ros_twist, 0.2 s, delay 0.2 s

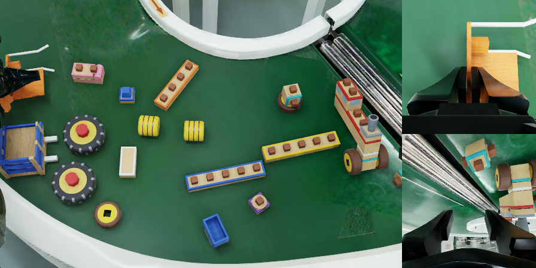R 508 -314 107, 63 14 -76, -20 98 1, 51. L 506 534 50, 50 17 -85, 35 -94 3, 5. Camera 10 22 1019, 42 9 -90, 20 -98 0

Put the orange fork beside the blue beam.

right_twist: {linear: {x: 0.000, y: 0.000, z: 0.000}, angular: {x: 0.00, y: 0.00, z: 0.00}}
right_gripper: {position: 0.051}
left_twist: {linear: {x: 0.022, y: -0.060, z: 0.040}, angular: {x: -0.01, y: -0.03, z: -0.10}}
left_gripper: {position: 0.000}
